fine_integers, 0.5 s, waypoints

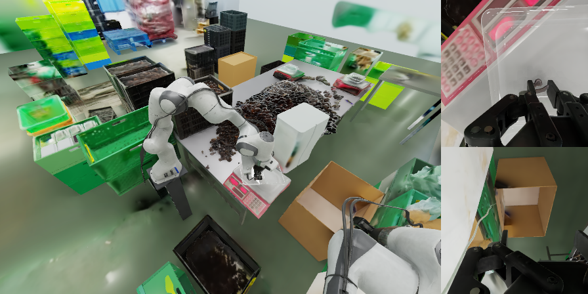R 345 -440 399, 48 2 -88, 0 100 2, 87. L 364 44 131, 1 -1 -100, 59 80 0, 23. Camera -131 -254 994, 40 54 -74, 80 -60 0
34482,-43977,39916,41,26448,333,8712,36443,4445,13098,9803,29758,-89,2330

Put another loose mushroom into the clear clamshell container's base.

34483,-43978,39918,41,26447,333,8739,36404,4354,13817,9807,29757,-89,3354
